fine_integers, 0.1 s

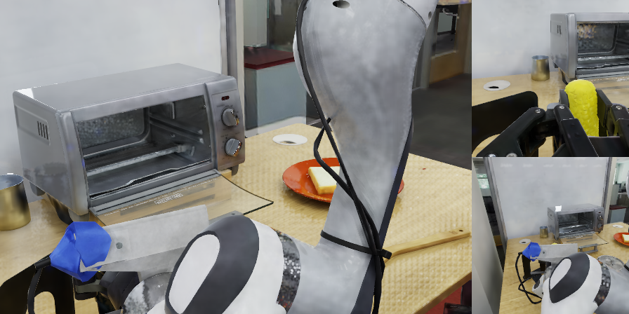R 609 211 156, 73 -68 -3, -68 -73 0, 33. Camera 234 798 519, 32 -88 -34, -94 -34 0
60916,21116,15560,18118,-7108,17603,3260

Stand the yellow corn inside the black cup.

60891,21050,15754,18149,-7073,17586,42
